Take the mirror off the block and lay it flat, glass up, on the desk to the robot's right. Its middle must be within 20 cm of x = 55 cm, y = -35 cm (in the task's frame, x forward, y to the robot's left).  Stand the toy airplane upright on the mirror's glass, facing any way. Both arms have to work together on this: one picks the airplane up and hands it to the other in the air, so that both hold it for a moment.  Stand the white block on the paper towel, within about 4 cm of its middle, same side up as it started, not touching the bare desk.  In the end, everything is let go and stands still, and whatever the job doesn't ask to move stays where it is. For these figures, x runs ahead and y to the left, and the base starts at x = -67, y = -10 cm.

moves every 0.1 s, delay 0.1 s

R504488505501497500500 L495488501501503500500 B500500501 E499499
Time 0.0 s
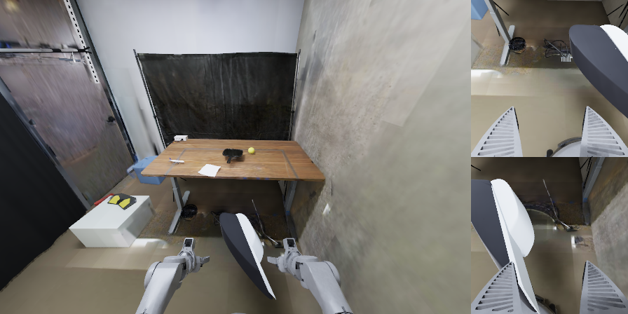C530 R561715351499587550600501500119e554609233 L450714352501586551600500498119e437609232 E500530

R508476509501493500500 L490476501501507499500
R514462513501490500500 L482464501501511499500
R517453517502487500500 L476456501502513500500
R521445521503486500500 L472449501503515501500
R525442522503485499500 L472446500503516500500
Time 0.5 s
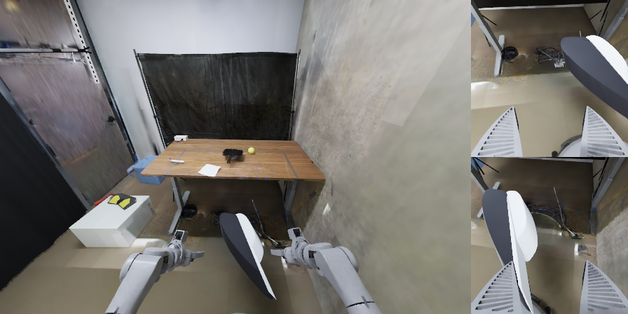C530 R564701355491586551599502514119e564610234 L445700353510585552599498485119e426606231 E500530

R526441523503485499500 L471444500503517500500
R527440523503485499500 L472444500502517501500
R527440523503485499500 L472445501502517501500
R526440523504485499500 L473445501503517500500
R526440523504485499500 L474445501503517500500
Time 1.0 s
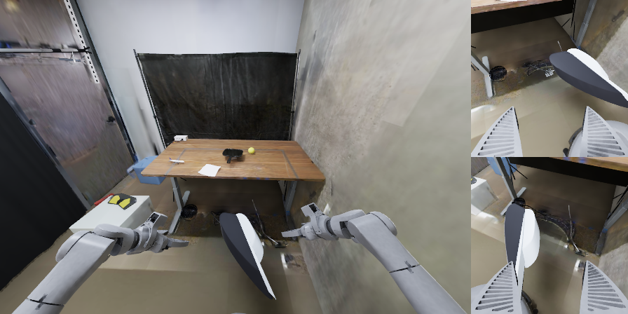C530 R574673364476583550592503540119e592604244 L432671354527582551590498457119e400589231 E500530

R526440524503485499500 L474446500503517501500
R526442524503486499500 L474450501502516501500
R525444523504487499500 L477454501502515500500
R520455518503489499500 L481462502502512500500
R516465515502491499500 L485471501501510500500
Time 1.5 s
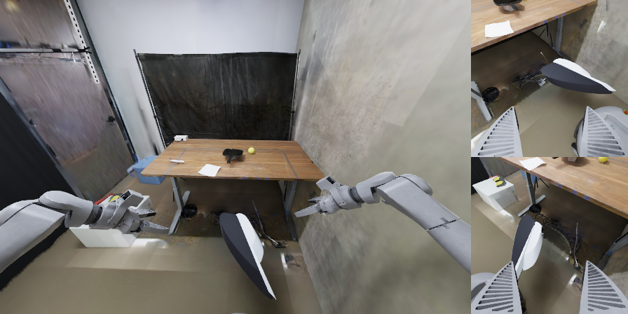C530 R586642375461580545577501564119e614587257 L419641355543578545573500431119e384568233 E500530

R509480509502496499500 L492484500501505500500e492479504
R504492505 L496494502e495487501
Re503496500 L499503498
Re503496500
hold
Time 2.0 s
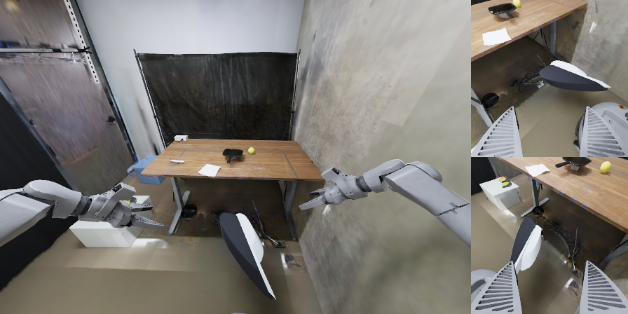C530 R589635378460580545573499568119e618581261 L416635356546578544568501427119e381561235 E500530

hold
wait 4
B504503499
B508507498
B511510497
B514513497
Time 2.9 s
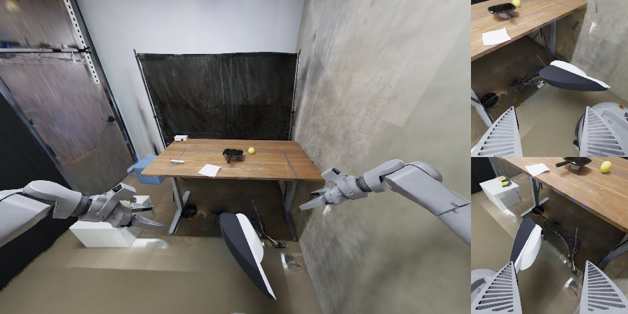C530 R589635378460580545573499568119e619581261 L416636355546578543568501427119e381561235 E500530

B515514496
B516515496
B516515496
B516515496
B516515496
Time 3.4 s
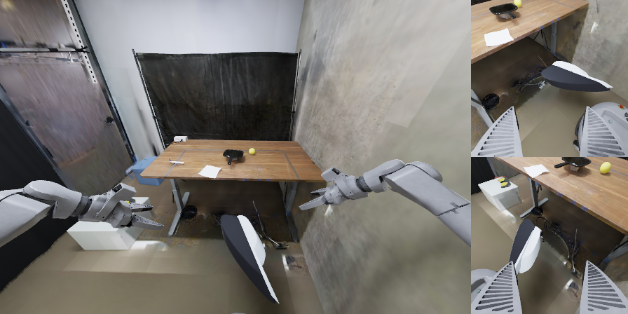C530 R589635378460580545573499568119e619581261 L416636355546578543568501427119e381561235 E500530

B516516495
B516516495
B516516495
B516516496
B516515496
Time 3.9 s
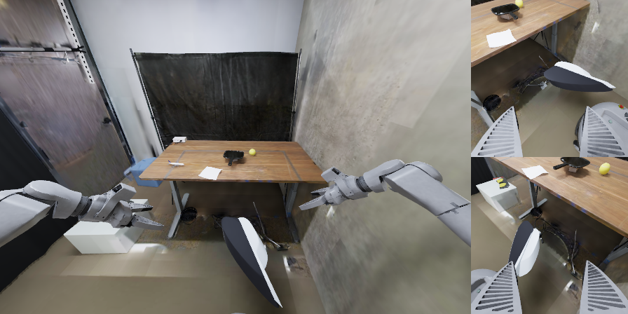C530 R589635378460580545573499568119e619581261 L416636355546578543568501427119e381561235 E500530

B516515496
B516515495
B516515495
B517515496
B517515496
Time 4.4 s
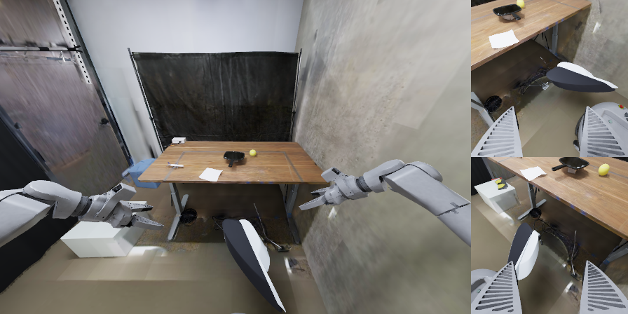C530 R589635378460580545573499568119e619581261 L416636355546578543568501427119e381561235 E500530

B516516496
B516516495
B516516495
B516516496
B516515496
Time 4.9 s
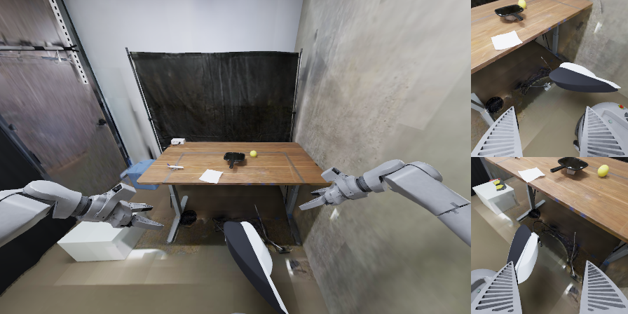C530 R589635378460580545573499568119e619581261 L416636355546578543568501427119e381561235 E500530

B516515496
B516515495
B516515495
B516515495
B516516496
